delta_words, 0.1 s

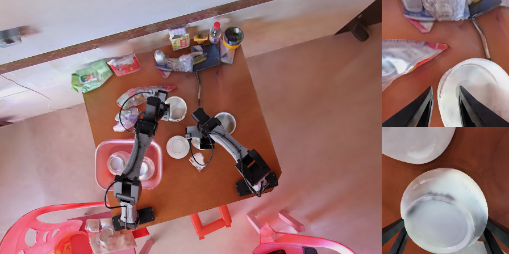R 56 1420 52, -13 98 -17, -5 17 98, 95. L -132 1362 199, 25 82 51, 96 -17 -21, 38. Camera 1461, -1 100 7, 100 1 0

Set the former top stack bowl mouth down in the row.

R right 1 down 2 near 2 tipaway 0 close 40 L left 1 away 1 ccw 1 open 1
